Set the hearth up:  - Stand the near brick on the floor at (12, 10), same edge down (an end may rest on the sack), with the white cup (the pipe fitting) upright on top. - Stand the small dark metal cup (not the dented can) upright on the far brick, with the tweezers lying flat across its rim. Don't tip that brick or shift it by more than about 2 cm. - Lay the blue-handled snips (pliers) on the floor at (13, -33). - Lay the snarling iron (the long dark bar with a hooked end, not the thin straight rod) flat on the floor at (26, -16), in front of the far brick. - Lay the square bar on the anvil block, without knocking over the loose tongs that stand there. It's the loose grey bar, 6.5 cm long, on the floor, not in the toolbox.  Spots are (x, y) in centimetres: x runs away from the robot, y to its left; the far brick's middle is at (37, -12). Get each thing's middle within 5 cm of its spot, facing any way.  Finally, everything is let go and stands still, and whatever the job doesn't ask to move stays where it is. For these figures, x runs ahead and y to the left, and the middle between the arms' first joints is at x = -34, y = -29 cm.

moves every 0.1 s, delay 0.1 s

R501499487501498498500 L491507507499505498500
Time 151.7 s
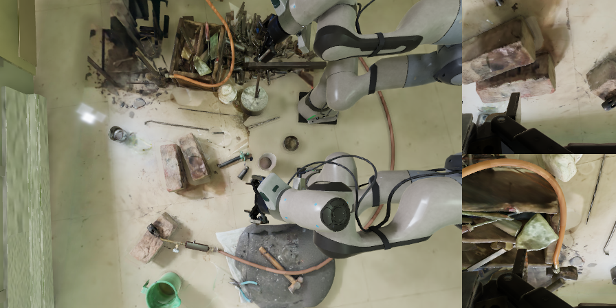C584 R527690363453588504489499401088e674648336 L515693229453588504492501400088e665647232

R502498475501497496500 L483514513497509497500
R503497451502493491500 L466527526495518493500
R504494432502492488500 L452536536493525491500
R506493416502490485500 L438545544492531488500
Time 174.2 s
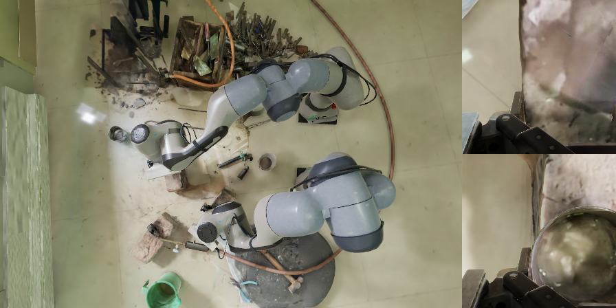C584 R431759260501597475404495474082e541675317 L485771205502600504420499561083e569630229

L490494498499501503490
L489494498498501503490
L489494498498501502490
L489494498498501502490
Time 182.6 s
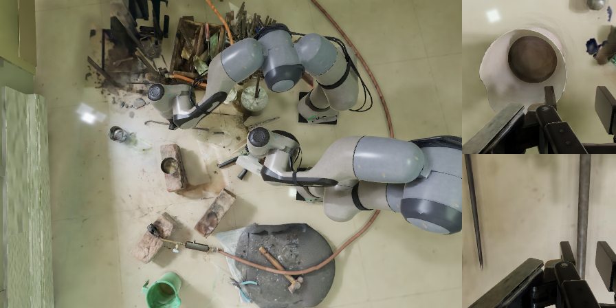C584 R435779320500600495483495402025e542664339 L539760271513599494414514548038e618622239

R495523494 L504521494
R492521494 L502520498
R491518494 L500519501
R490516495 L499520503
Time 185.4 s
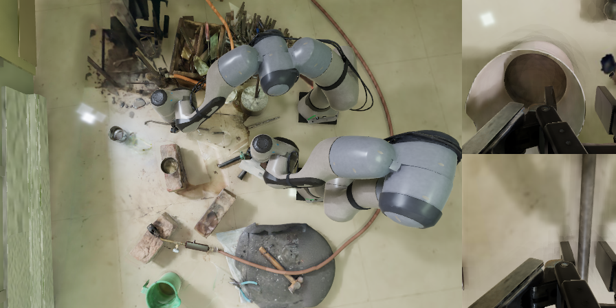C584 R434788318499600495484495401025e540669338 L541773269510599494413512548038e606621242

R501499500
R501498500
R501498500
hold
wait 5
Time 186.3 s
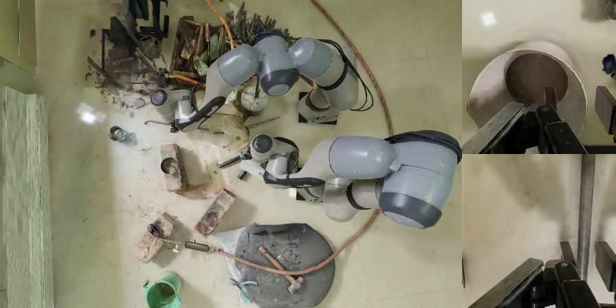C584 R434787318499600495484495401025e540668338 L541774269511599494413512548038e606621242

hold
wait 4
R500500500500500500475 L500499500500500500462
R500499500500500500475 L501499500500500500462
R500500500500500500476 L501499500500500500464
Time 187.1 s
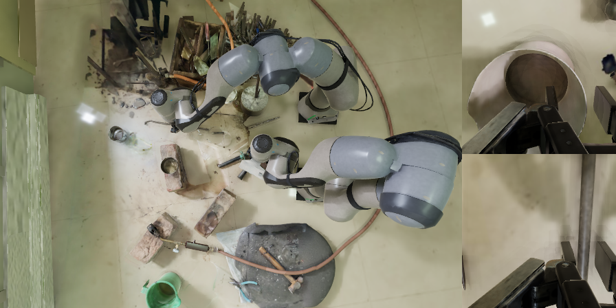C584 R434787318500600495484495401017e540668338 L541773269511599494413512548028e606621242

R500500500500500500491 L501500500500500500481
R500500500500500500491 L500500500500500500495
R500500500500500500491 L500501500500500501495
R500491500 L499493501500500500495
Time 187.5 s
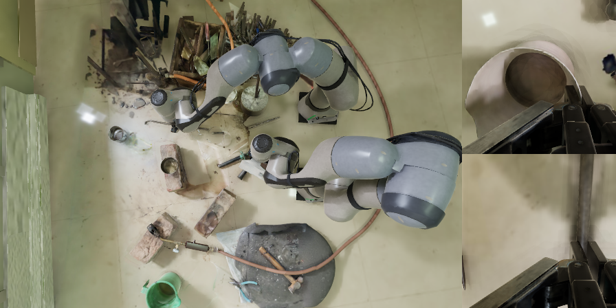C584 R434787318500600495484495401009e540668338 L541773269511599493413513548005e608621242

R500481501 L498484501
R500470502 L497473502
R500461502 L495463503
R501463502 L494464504
R502470501 L495469504
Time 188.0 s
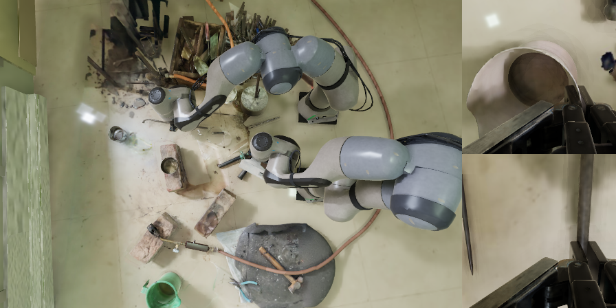C584 R434782318499600496484496401009e541666338 L541769268512599492413514548005e612622241

R502482500 L497480504
R502492500 L499489504
R501498499 L500495505
L501497505
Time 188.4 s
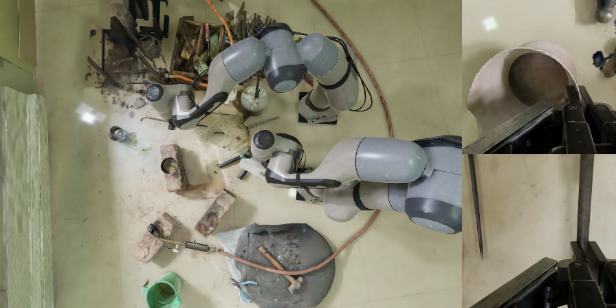C584 R435775319499600497485497401009e544662338 L540761268510599492413512548005e620623240

L500498505
R498498499 L500498504
R498498499 L499499504
R498498499 L500499503
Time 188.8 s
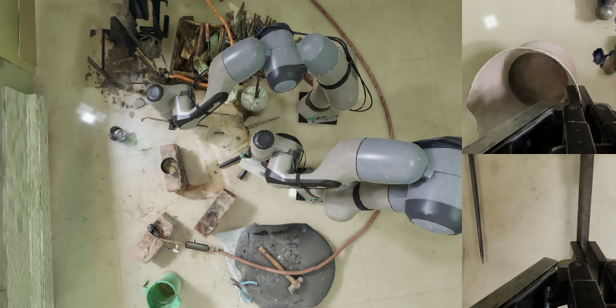C584 R435775319500600497485497401009e544662338 L540761269510599492413513548005e620622239

R498498498 L500500502
R498498498
R498498497
R498499497
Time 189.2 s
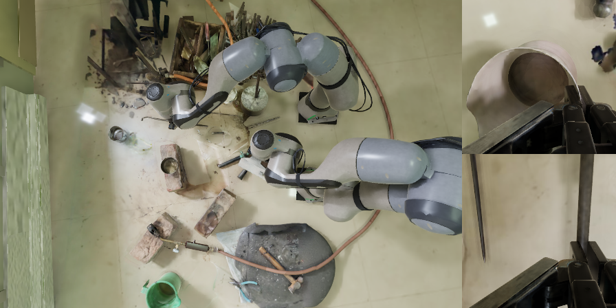C584 R435775319500600496484496401009e544661338 L540760269511599493413513548005e620622239

R498500498
hold
hold
hold
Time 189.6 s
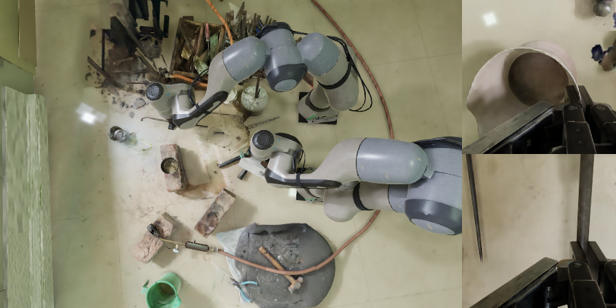C584 R435774319499600495483495401009e544661338 L540760270511599494413512548005e620622239

hold
R506491495499504500490 L494492493500497500495
R513481490499508500490 L488483487500495500495
R525474478500519500490 L477466475500491500495
R538470468501528499490 L467451464499488500495
R551474452502537499490 L457443451498485501495
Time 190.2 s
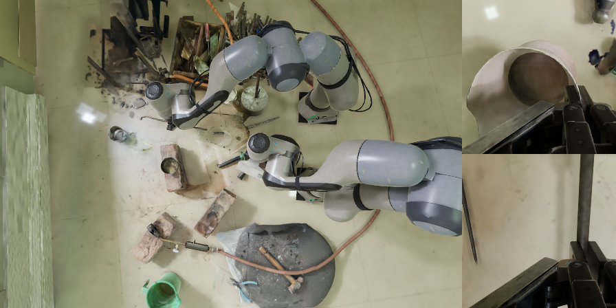C584 R436770315499600493474493404009e546659337 L537756267513599496411514543005e620623239

R559480441503543499490 L450440440497484501495
R556489436503546500490 L444452432496483501495
R551496434503548501490 L440464428496482500495
R541502434503548502490 L437482426496482499495
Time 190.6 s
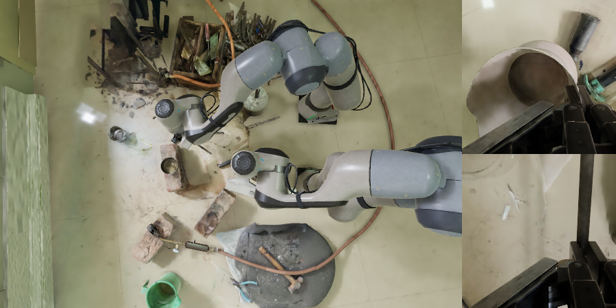C584 R449765295499600494437495422009e553650329 L522739252513599499404512527005e621623239

R532506434502548502490 L434496426496483497495
R524508438502545502490 L431505426496483495495
R518508442502542502490 L428510426496483495495
R509513458501533502490 L427510426496483495495
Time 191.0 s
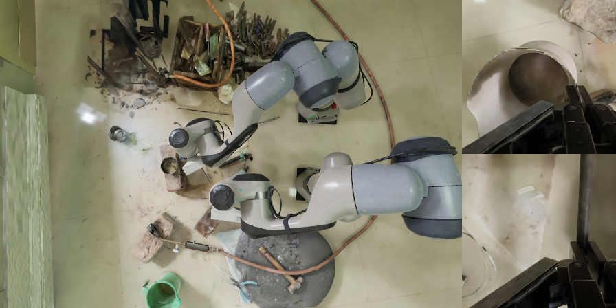C584 R458765275498600496411496454009e558647319 L507734234511599502401511511005e610621238

R502519471501525502490 L428509426496482495495
R495526485501515502490 L435508434496483495495
R490532494501509502490 L442507441495484495495
R489535498501506502490 L457513457495488496495
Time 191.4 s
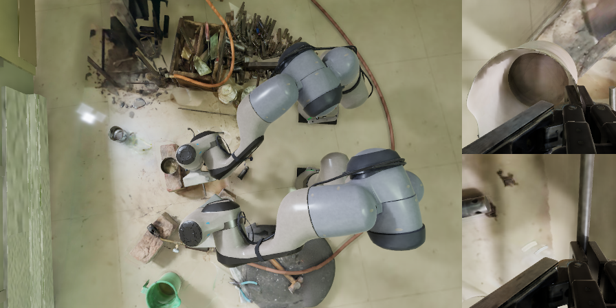C584 R464769262497600498402497480009e559649312 L486736211513599505401514492005e586624232

R490536499501504503490 L468519469495492496495
R491535498501503503490 L481525482495495497495
R492534498501503503490 L490528489496497497495
R493531497502503502490 L494528492496498498495
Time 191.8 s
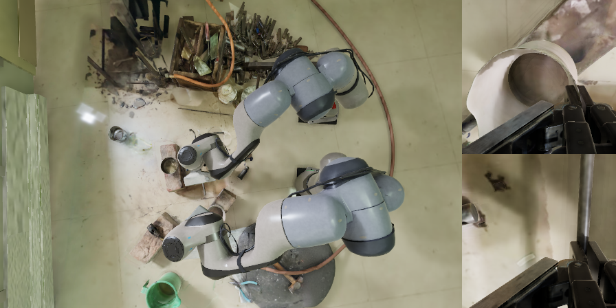C584 R463778263497600498402497482009e556653311 L477741204515599506402516485005e574628228

R492529497502503502490 L495526493495498499495
R492520497501503503490 L495519493495498500495
R492513497501502503490 L496513493495498500495
R493507498501502503490 L497508494495499500495
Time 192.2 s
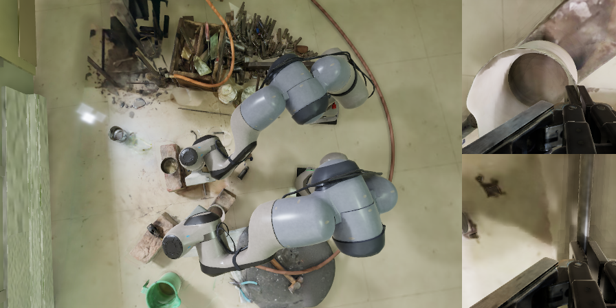C584 R463785263498600498402497482009e554657309 L476746203517598506403518485005e570630227

R494503498501502503490 L497505494495499501495
R494503498501502503490 L497505494495499501495
R494503498502502502490 L497505494495499500495
R496504499502502502490 L499505496496499500496
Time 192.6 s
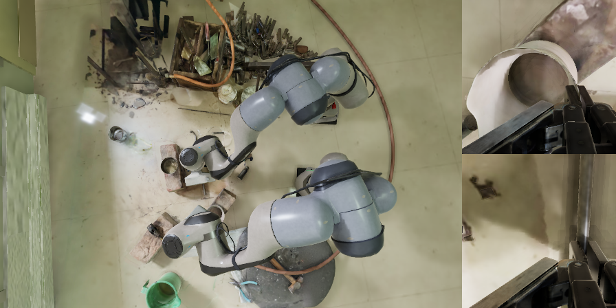C584 R462786262497600498402496483009e554658309 L476747202516599505403517484005e570630227

R497504499 L500505499
R498503499 L499504501
R498502500 L500502502
L500502502
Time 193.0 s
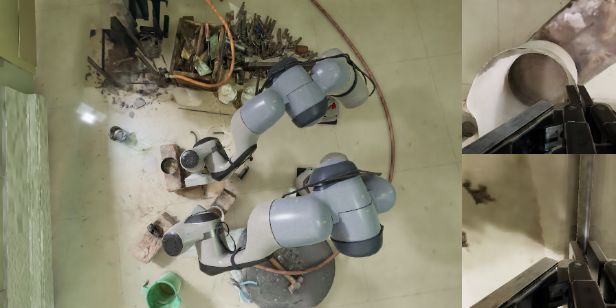C584 R461787262495600499401495484009e554658307 L475748201516599502403517483005e569630227

R499499502 L500502502
L500502501
L500502501
L500502501
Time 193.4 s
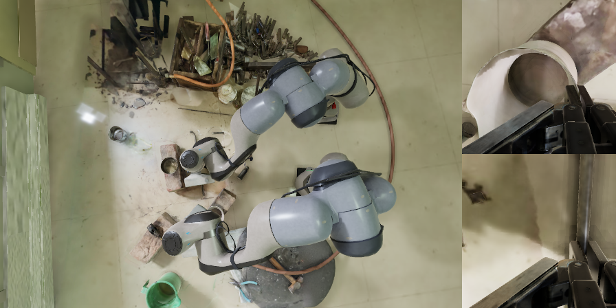C584 R461787262495600499401495484009e554659307 L475748201516599502403517483005e569630227

L500502501
L500502501
L500502501
L501502501
R501499501500500500522 L501501501501500500530
R501499501500500500522 L501501501501500500530
R501499501500500500522 L501501501501500500529
R501499501500500500513 L500498500501500500515
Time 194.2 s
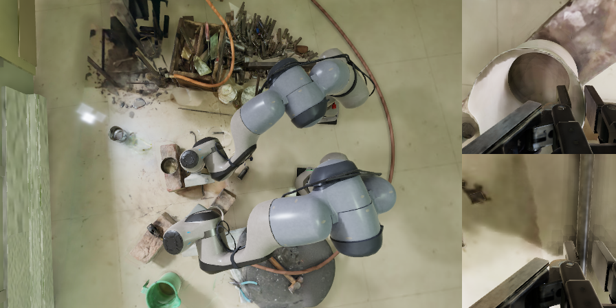C584 R461787262495600499401495484025e554659307 L476749202516599502403516483025e569630227

L499495499
L498494498
L498494499
L498494500
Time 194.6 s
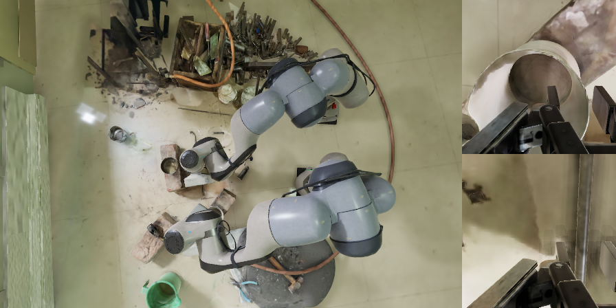C584 R461787262495600499401495484032e554659307 L476749202516599502403516483034e569630227

L499495501
L500496502
R502500501 L502497502
R502500500 L503498502
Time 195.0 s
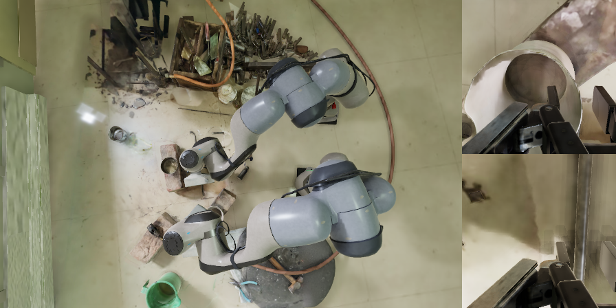C584 R460787262495600499401495484032e554659307 L475748201515599502403516483034e569630227

R502500500 L503499501
R502500500 L502499501
R502500501
hold
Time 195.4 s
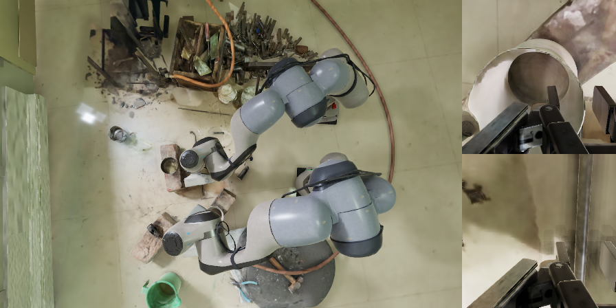C584 R461787262495600499401495484032e554659307 L475748202516599502403516483034e569630227

hold
hold
hold
hold
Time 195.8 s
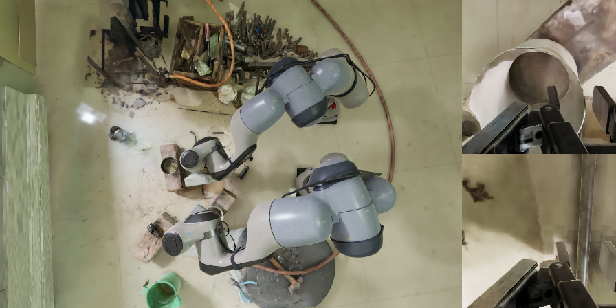C584 R461787262495600499401495484032e554658308 L475748202516599503403516483034e569630227

R500488500 L499488499
R501476500 L496476499
R503462501 L494460498
R506451502 L491450497
R516448508501494497500 L495452484500496500500
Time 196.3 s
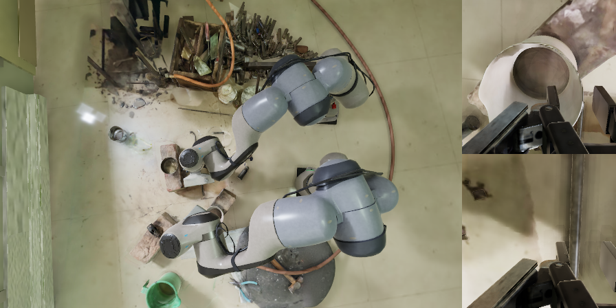C584 R460782262494600499401494484032e555656308 L475743202517599503403517483034e571629227

R524449513502488496500 L500459471500492500500
R543454525503477494500 L512480447501485499500
R557458535504467492500 L521497428502480499500
R569467542504461491500 L527510415503476498505
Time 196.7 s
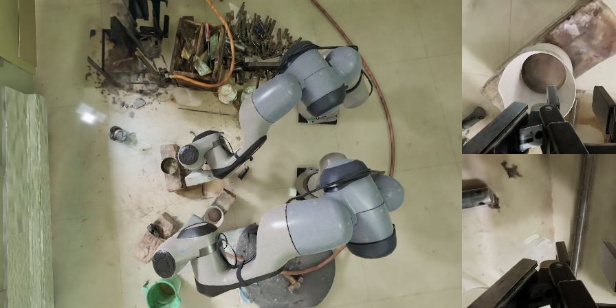C584 R466766265497600500404497472032e563645313 L476729193516599505404517477034e574628226

R575474546504459491500 L529516410503475498505
R578483548504457491495 L528518409503475498507
R580489549504456491495 L525518410503475498500
R581493550504456490494 L523518410503475497500
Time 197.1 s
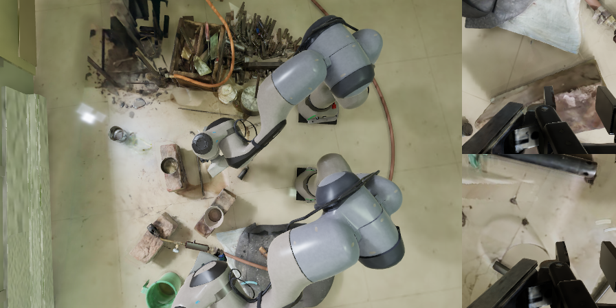C584 R487759277504600505423507437029e575633322 L487731167514598512413518454040e574629219

R581495550504456490500 L522518409503476497500
R580495551503456491500 L522518407503476497500
R580494550503455491500 L522519406503475496500
R579493550503455491500 L523521405503475496506
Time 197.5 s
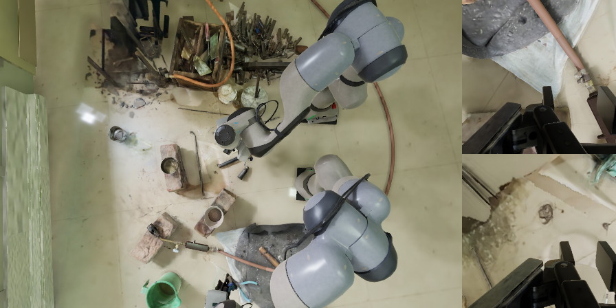C584 R508759290510599512453516413026e588626328 L495733145511597519426521436041e571633211

R578491550503455492500 L523522405503474496506
R572495547502456492500 L520534418502476496506
R566500544502457492500 L517545432502478495500
R553511537501467494500 L510558458501485495500
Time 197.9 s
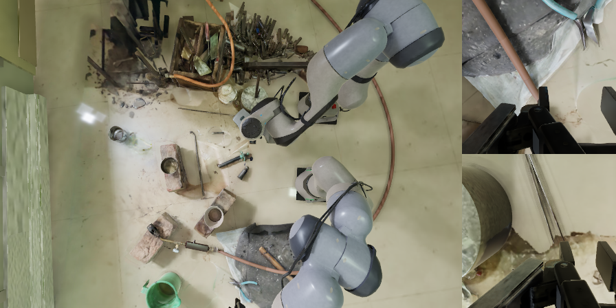C584 R534760306513596523503523403026e607622335 L505739116506596527445525420047e565644196

R541521529500476496500 L505566479500491495500
R526532520498485498500 L500567495499495496500
R516540515497491499500 L498566504497496497500
R505535509497495499500 L500553507497497497500
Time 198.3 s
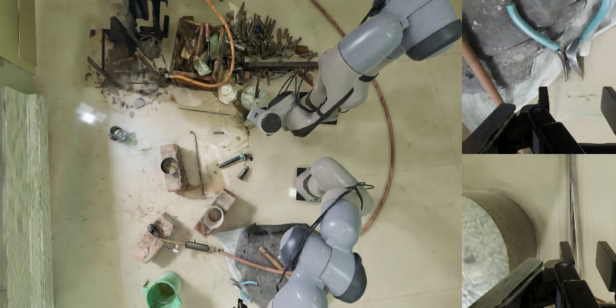C584 R549767317510595529526525407026e616621339 L508756110505595530453529417047e561653188

R498531506497498499500 L501542507497498498500
R492520501 L501525504498498498500
R489512498 L501514500498498499500
R488507496 L501509497497498499500
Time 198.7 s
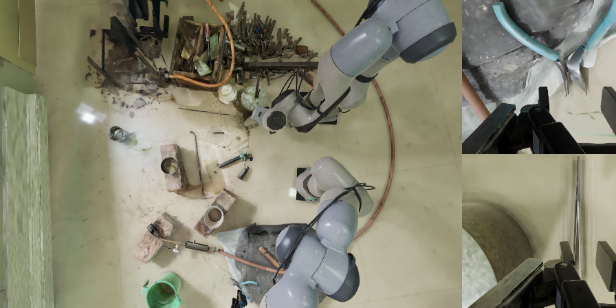C584 R552775320509596528530524408026e612621338 L508767113506595530454529416047e559655188

R487503496 L501508496497498499500
R487502495 L501508497497498499500
R488502496 L502508498498498498500
R491502496 L502507499
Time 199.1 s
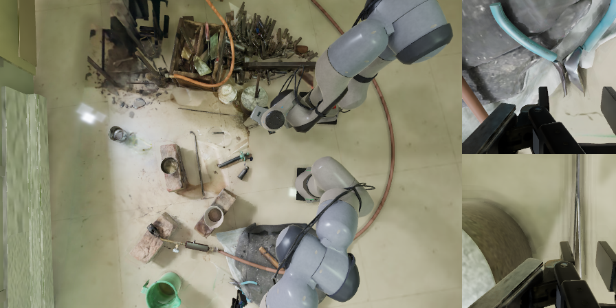C584 R551776320509596527529523407026e610621337 L508767112506596529454528416047e559655188

R495502497 L501505499
R498502498 L500503498
L501502498e502500498
L502501497e502500498
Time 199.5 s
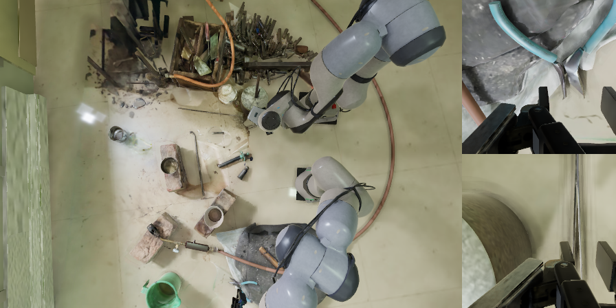C584 R549776319510596526528523407026e607622336 L508769113506596528455528415047e559655188

R502498500 L502501497
R502497500 L502500498
R502497500 L502500498
R502498500 L501500498
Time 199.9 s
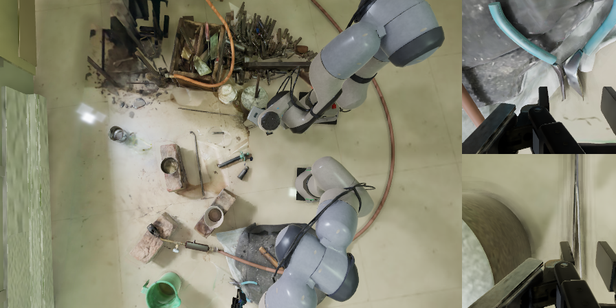C584 R549777319511596526529523407026e606622336 L508769112507596528456528415047e559655188

R502498500
R502498500 L500498498
R502498500 L499498499
R502498500 L499498499
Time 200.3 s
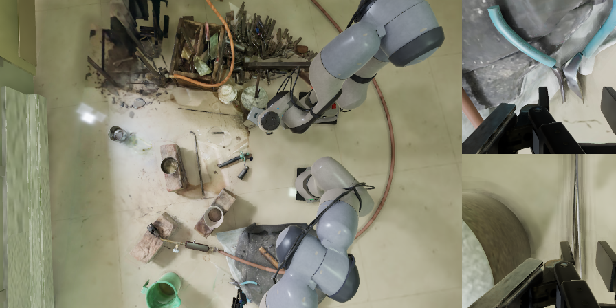C584 R549777319511596526529523407026e606622336 L508769112507596528456528415047e559655188

R501498501
R501498501
R501498501
R501498501
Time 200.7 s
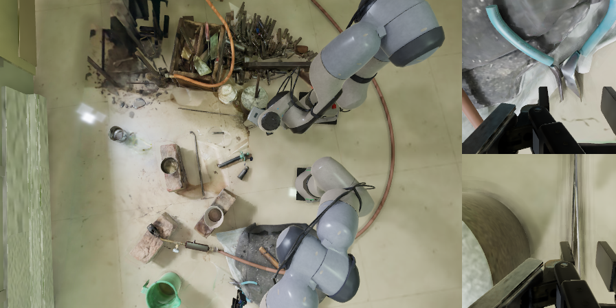C584 R549777319510596526529523407026e606622336 L508769112507596527456527415047e559655188

R501498501
hold
hold
hold
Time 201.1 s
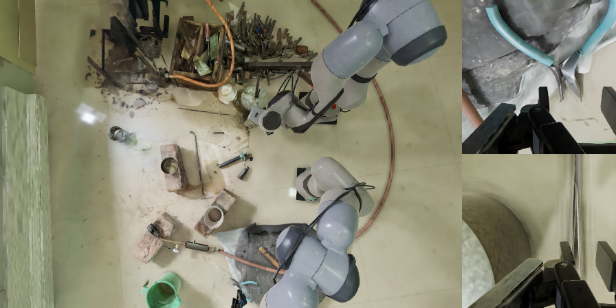C584 R549776319510596526529523407026e608621336 L508769112507596527456527415047e559655188

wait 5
R501508502
R501514504
R501515504
R501518504
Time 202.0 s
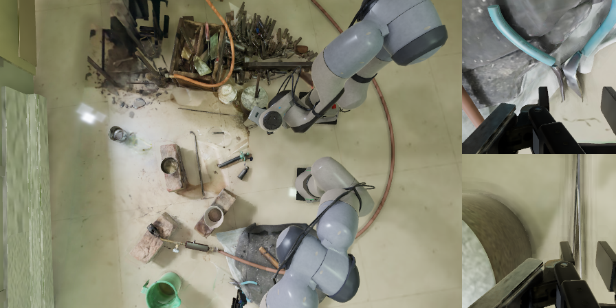C584 R550776319509596526530523407026e608621337 L508769112507596528456528415047e559655188

R500520504
R499522504
R499522503
R499520502
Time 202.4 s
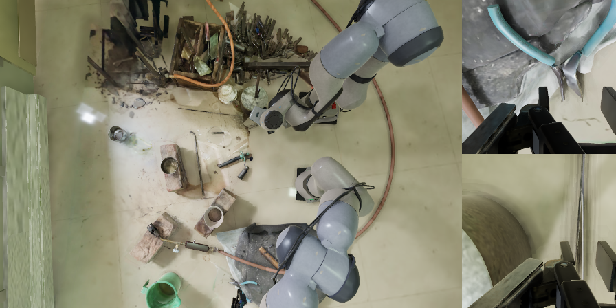C584 R550778320509596526531523408026e606622336 L508769112507596528456528415047e559655188

R499519502
R499519502
R498518502
R498516502
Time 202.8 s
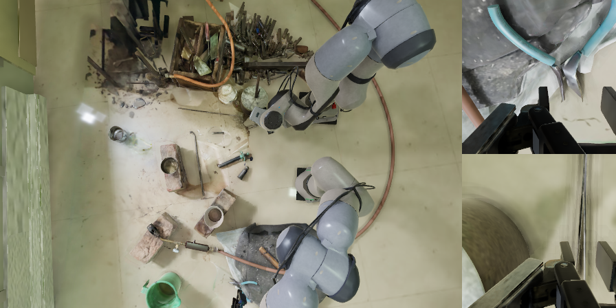C584 R551782321509596527532523408026e602622335 L508769112507596528456528415047e559655188

R498514501
R497512500
R497511500
R497510499
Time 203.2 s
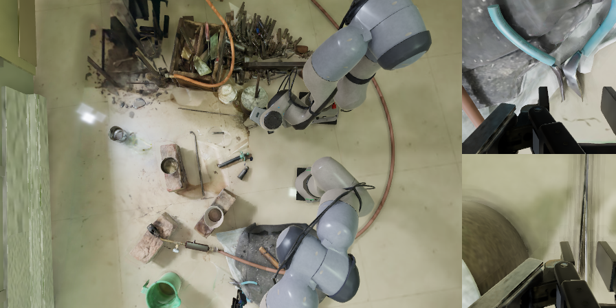C584 R551783322509596527532523408026e600622334 L508769112507596528456528415047e559655188

R497510499
R497509499
R498508499
R498505499
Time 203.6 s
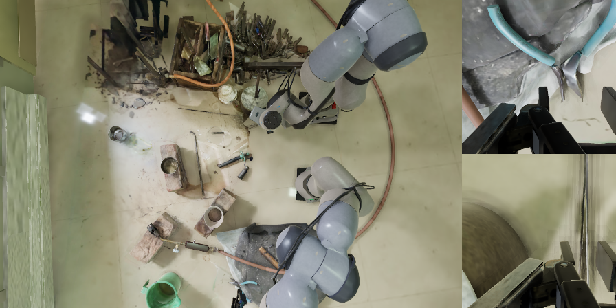C584 R551785322509596526529522407026e598623334 L508769112507596528456528415047e559655188

R499502498
hold
R500498499
R500497500
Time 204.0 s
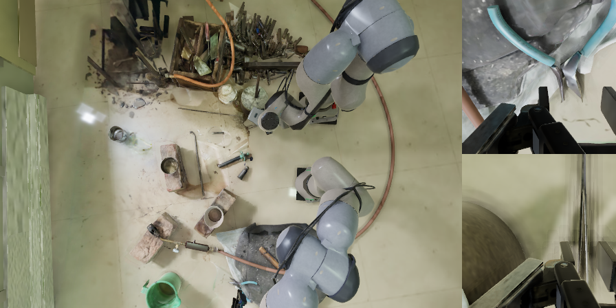C584 R550786321511596526529522407026e595624333 L508769112507596528456528415047e559655188

R501497501
R501497502
R501497502
R501497502
R501497501
R501497501
R501498501500499500474
R501498501500499500474
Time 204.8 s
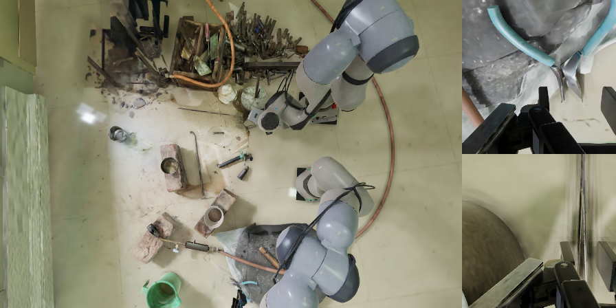C584 R550786321510596526529522407026e595624333 L508769112507596528456528415047e559655188

R501498501500499500475
R501498501500499500491
R501498501500499500491
R502499502501499500491
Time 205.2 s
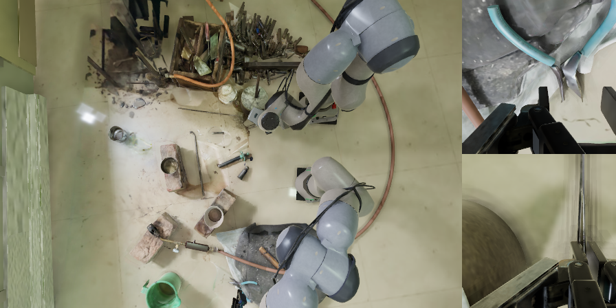C584 R550786321510596526529522407009e595624333 L508769112507596528456528415047e559655188

R501491498
R499482495
R497472490
R497465486
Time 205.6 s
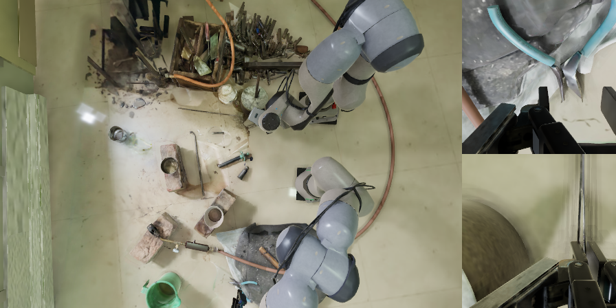C584 R550784322510596528530524407009e598623334 L508769112507596528456528415047e559655188

R497468485
R498473485
R499484487
R501493489
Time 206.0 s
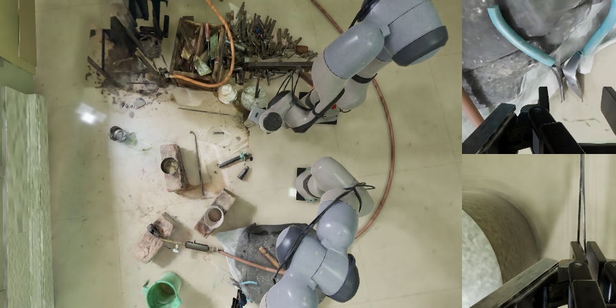C584 R549776320509595529529525408009e608621336 L508769112507596528456528415047e559655188

R502499490498500498491
R503502491498500497491
R504502491498500497491
R503502492498500498491
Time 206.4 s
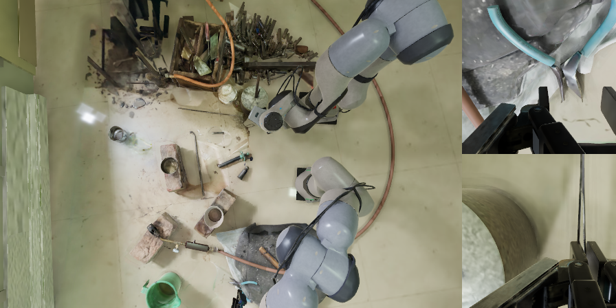C584 R549773319508596528529525408009e611621337 L508769112507596528456528415047e559655188

R501501494
R499501497
R498501499
R497501500
